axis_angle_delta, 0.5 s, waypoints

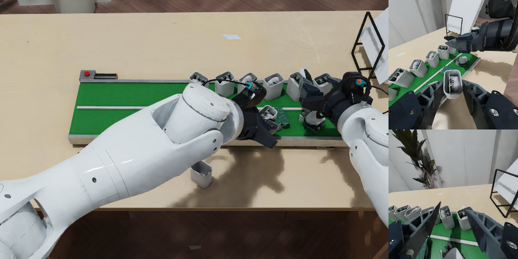R 662 -225 121, 91 26 -34, 20 -96 -20, 51. L 543 -106 122, 52 -53 -67, -72 -70 0, 30. Camera 3 -3 869, 57 4 -82, 4 -100 -2

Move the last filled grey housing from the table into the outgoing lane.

right position: -1.0 1.7 0.3; rotation: 0.68 -0.26 -0.69 14.8; gripper: 5.2
left position: 4.7 7.0 0.9; rotation: 0.13 0.05 -0.99 0.7; gripper: 0.0
